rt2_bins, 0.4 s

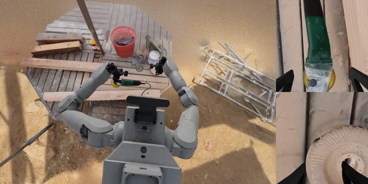R 679 -109 30, -10 25 -96, 99 10 -8, 52. L 511 226 147, -1 -35 -94, -100 1 1, 84. Camera -2 31 1299, 33 2 -94, 11 -99 2

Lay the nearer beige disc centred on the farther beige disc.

0 128 129 128 127 127 127 78 128 128 128 128 128 128 15
